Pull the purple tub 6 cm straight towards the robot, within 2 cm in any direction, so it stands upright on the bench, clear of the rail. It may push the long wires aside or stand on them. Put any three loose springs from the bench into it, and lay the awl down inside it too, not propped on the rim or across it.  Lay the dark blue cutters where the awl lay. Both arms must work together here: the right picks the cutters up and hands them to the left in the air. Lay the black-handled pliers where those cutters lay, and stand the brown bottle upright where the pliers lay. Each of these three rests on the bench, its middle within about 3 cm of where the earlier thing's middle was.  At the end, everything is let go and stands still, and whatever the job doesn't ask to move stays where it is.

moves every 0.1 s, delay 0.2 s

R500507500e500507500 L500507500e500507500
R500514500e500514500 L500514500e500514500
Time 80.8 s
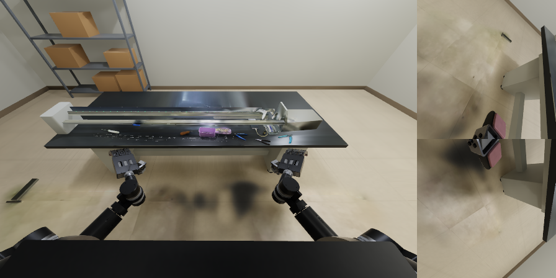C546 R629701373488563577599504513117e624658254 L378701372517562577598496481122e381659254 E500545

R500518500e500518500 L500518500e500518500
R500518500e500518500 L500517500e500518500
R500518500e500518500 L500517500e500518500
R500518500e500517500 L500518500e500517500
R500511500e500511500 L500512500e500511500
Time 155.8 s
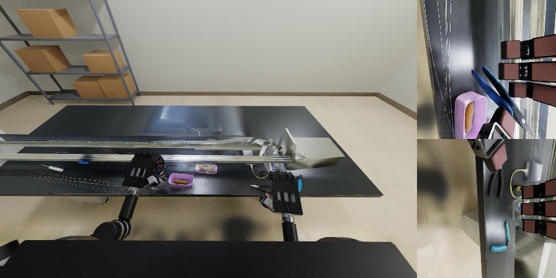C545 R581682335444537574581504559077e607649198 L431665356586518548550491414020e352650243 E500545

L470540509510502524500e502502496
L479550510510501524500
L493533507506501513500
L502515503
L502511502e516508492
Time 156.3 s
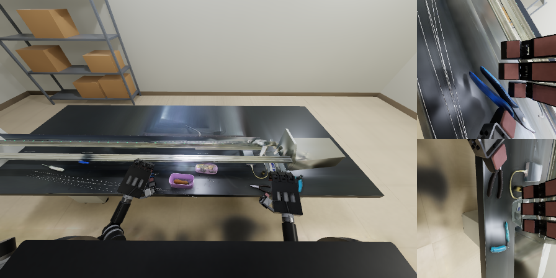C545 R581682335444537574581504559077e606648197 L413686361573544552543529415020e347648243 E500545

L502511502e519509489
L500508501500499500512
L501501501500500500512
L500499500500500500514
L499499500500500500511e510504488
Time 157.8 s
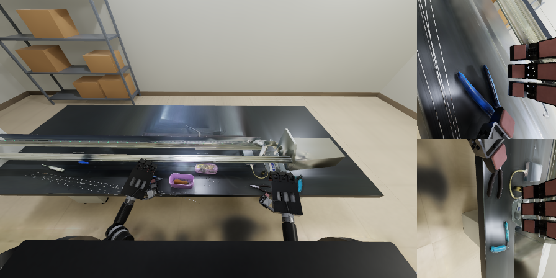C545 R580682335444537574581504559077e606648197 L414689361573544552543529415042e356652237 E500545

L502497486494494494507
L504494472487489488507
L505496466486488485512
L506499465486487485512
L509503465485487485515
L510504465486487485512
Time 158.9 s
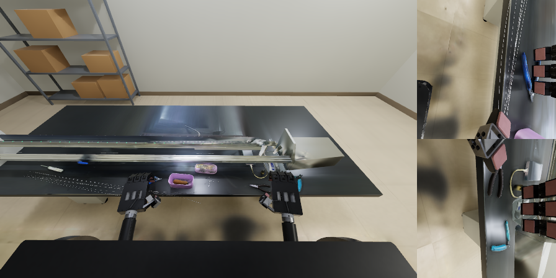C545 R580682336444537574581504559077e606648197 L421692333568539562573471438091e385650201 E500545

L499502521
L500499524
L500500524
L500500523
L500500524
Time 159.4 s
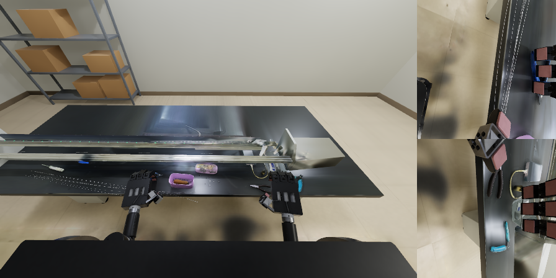C545 R580682335444537574581504559077e606648197 L421695342568539562573469439090e388652207 E500545

L500495506
L500491488e494498489
L500483473e494493474
L499473465
L499471462
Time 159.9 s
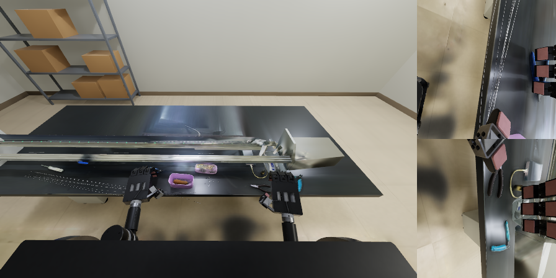C545 R581682335444537574581504559077e606648197 L421691343568539562573470439090e389652208 E500545

L499471462
L499484478
L500497494
hold
hold
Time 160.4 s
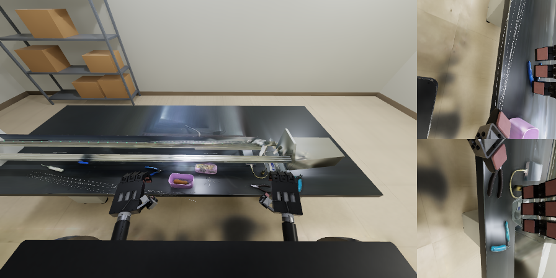C545 R580682335444537574581504559077e608648198 L421680327568538562573469439090e388646192 E500545

hold
R501510509499487500482
R501520519499474500482
R506522520500476498500
R507522519499480497500
R504521513500489498500
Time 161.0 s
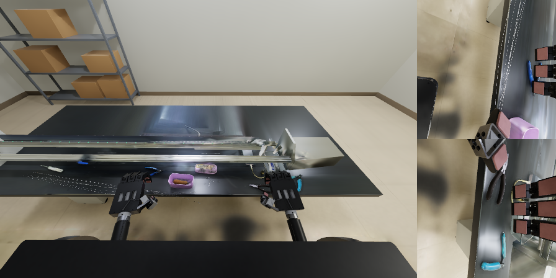C545 R580687340427537558564506576059e625650205 L421680327568539562573469439090e388646192 E500545

R504518509
R500512504500500499493
R499505501500500500493
R497502497500491497500
R495501494500482492500
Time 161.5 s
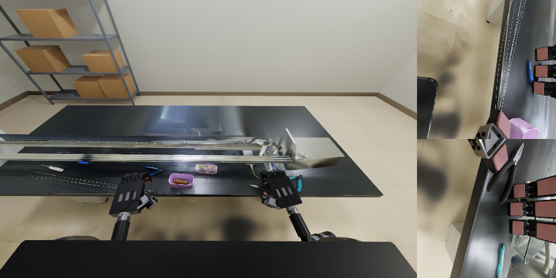C545 R581696345421538548554505584051e642649219 L421680327568539562573469439090e388646192 E500545

R497500493501480490500
R497500493502480491500
R499501497506489494505
R502501500510498497505
R499503499509500500500
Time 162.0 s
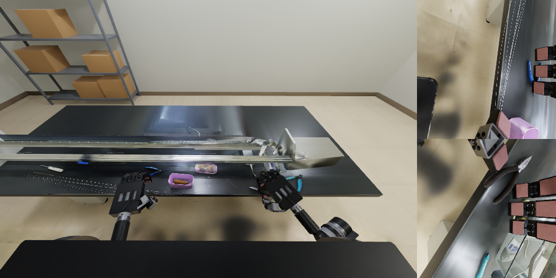C545 R578696342416548525525495597055e656644228 L421680327568539562573469439090e388646192 E500545

R500503499509500500500e484508495
R500503499505500499488e489505495
R500503499500500500488
R500502499500500500490
R500501499500500500488
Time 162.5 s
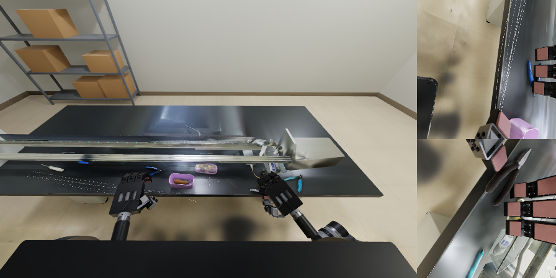C545 R578698341416545530525484595044e652646227 L421680327568539562573469439090e388646192 E500545

R500501499
hold
hold
hold
hold
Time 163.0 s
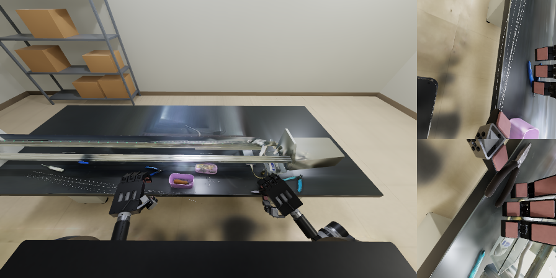C545 R578698341416545530525484595032e652646227 L421680327568539562573469439090e388646192 E500545

R500498500
R500495500
R500491501
R500489502
R494489508
R489490513
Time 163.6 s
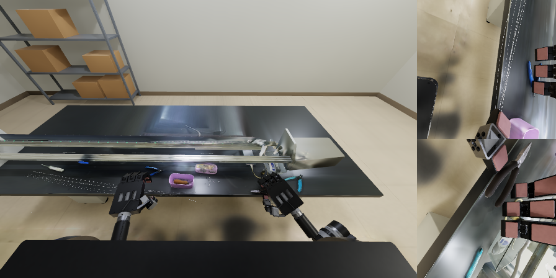C545 R578695341416545530525484595032e652646227 L421680327568539562573469439090e388646192 E500545

R473494515499508501500
R459498516497515502500
R451500513495516504500
R452500514495516503500
R451500515495516503500
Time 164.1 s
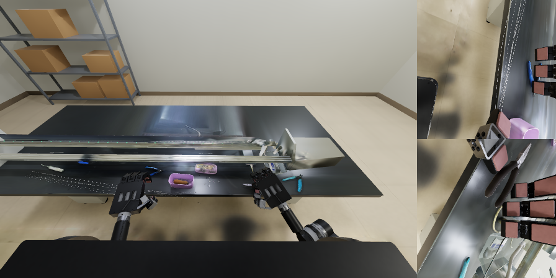C545 R563693350422546543542488590032e631652226 L421680327568539562573469439090e388646192 E500545

R452500514495516504500
R452501514495516504500e406490503
R454502514496515504500e413483511
R468506509498508503500
R481510505
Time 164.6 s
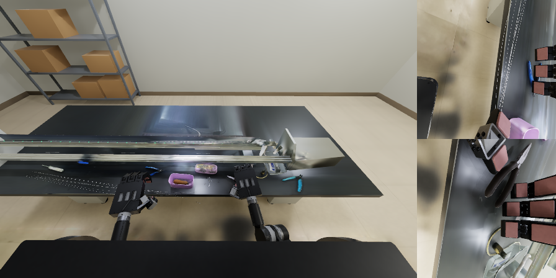C545 R542694357435548559566495575032e592654225 L421680327568539562573469439090e388646192 E500545

R493506503500500500511
R498500501500500500511
R500498499500500500514
R500497499500500500511
R500497499500500500512
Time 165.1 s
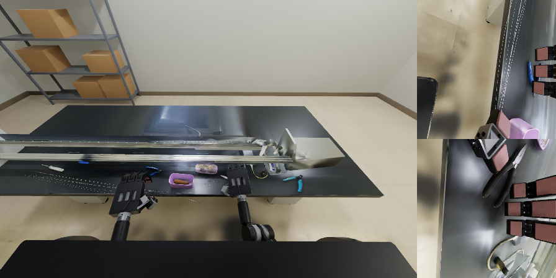C545 R534696359437547561569498573047e580651230 L421680327568539562573469439090e388646192 E500545

R499498498500500500508
hold
hold
hold
hold
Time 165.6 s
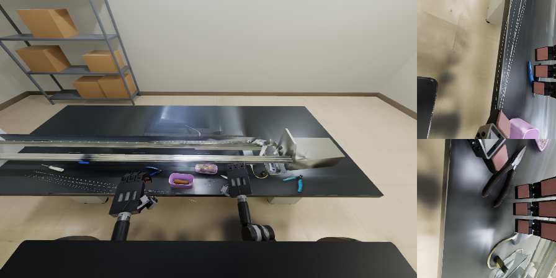C545 R534696358437547561569498573062e580651228 L421680327568539562573469439090e388646192 E500545

R500489499
R500479498
R500476487
R500477477
R508485474496499503506
R517492474493497506506
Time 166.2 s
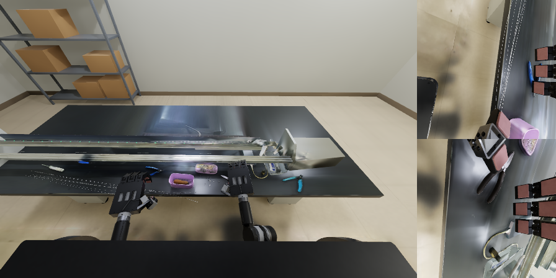C545 R534686353437547561569497573062e582650220 L421680327568539562573469439090e388646192 E500545

R522495476493497507512
R522499478493497507511
R523503480493496507515
R525505481493496506511
R526509481493497506514
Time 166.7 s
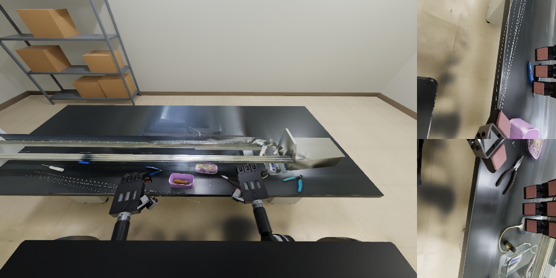C545 R544684341427545550563517576087e593650206 L421680327568539562573469439090e388646192 E500545

R526512481493497507510
R527519482493496507520
R528525483493496506516
R517515491496498502505
R505504498
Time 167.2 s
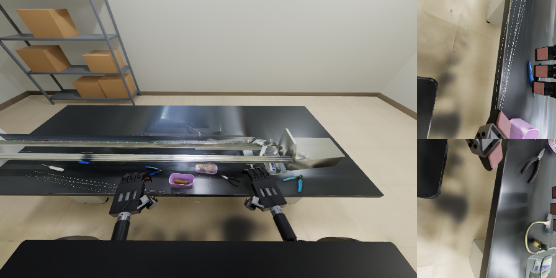C545 R558692331417541539554536577117e610650201 L421680327568539562573469439090e388646192 E500545

hold
hold
hold
hold
R506500496500501500500 B501500505
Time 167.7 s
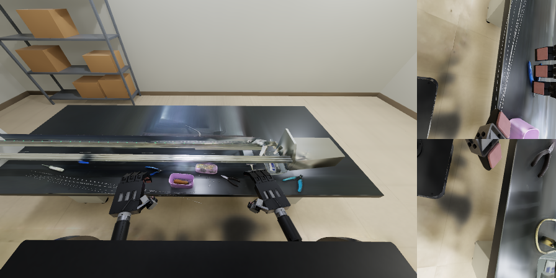C545 R559693330418541538554536576117e616650201 L421680327568539562573469439090e388646192 E500545

R510500492500502500500 B503501511
R512500490500503500500 B505502516
R512500490500503500500 B506502518
R511500490500503500500 B507503522
R511500490 B508504524
R511500489500502500500 B508504525
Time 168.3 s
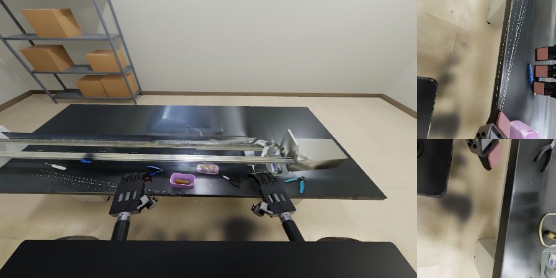C545 R564693326419541542557535574117e617647196 L420680327568539563574469440090e388646192 E500545

R512500489500503500500 B508504525
R511500489500503500500 B508504525
R511500490500503500500 B508505526
R511501490 B508505526
R510501489500503500500 B508505526
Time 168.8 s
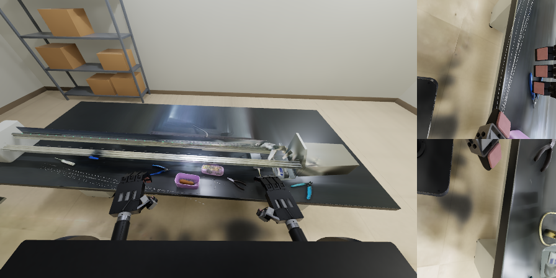C545 R572694320422541547561535571117e618645188 L423680328569539562572469438090e388647193 E500545

R510500489500503500500e497492487 B508504526
R510500489500503500500 B508504526
R511500489 B508504526
R510500488500502500500 B508505526
R511500488500503500500 B508505526
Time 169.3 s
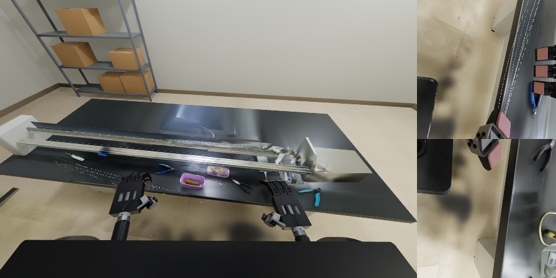C544 R576694319423541549563535569117e619640187 L421680330567539563574469440090e389647195 E500545

R510500488499503500500 B508505526
R509500488499503500500 B508504526
R509500489500503500500 B508504526
R510500489 B508504526
R510500488500502500500 B508504526
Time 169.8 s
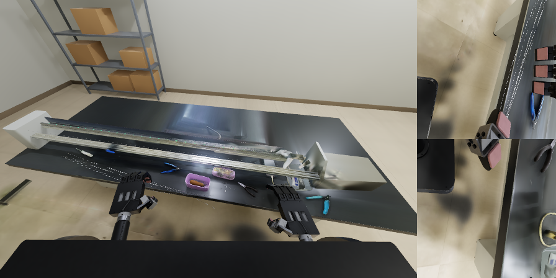C544 R584691313426541554567536565117e621634181 L424678331568539562573469439090e391644196 E500545

R510500488500503500500 B508504526
R509501488500503500500 B508504526
R509501488500503500500 B508505526
R509501487500503500500 B509505526
R509500487 B509505526
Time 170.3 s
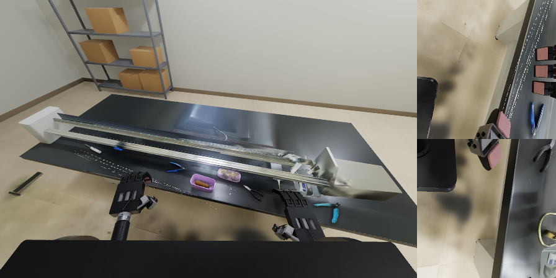C545 R588694304429541557570535562117e622632174 L422681328568539563574469440090e391647193 E500545

R508500487500502500500 B509504525
R509500488500503500500e496490490 B508504526
R509501487499503500500 B508504526
R509500487500503500500 B508504526
R508500487500503500500 B508504526
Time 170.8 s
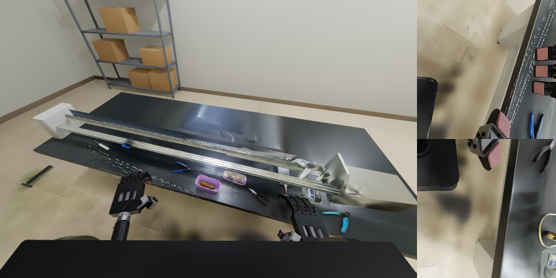C545 R593694298432541560573536558117e622627170 L423681330568539563573469440090e391648194 E500545

R508501487 B508504526
R508500487500503500500 B508504526
R508500487500503500500 B509504526
R507501487500503500500 B509504526
R508500487 B509504526
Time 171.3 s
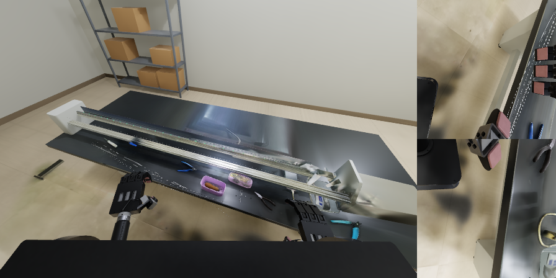C545 R601693291435541564576536555117e626621166 L426680329567539563574469440090e395646193 E500545

R507500486499502500500 B509504526
R508501486499503500500 B508504526
R507500487500503500500 B508504526
R507500487500503500500 B508504526
R507501486 B508504526
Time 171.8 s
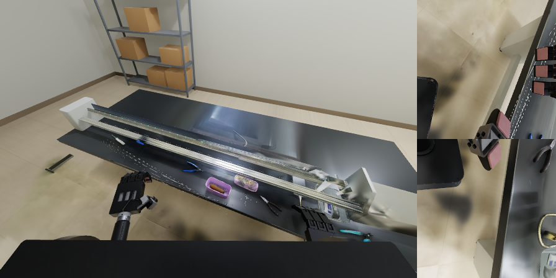C545 R600692281438541567578536551117e621615158 L422678325568539563574469440090e390645190 E500545

R504501492 B507503520
R501500498e496498499 B505503514
Re495499499 B504502509
B503502506
hold
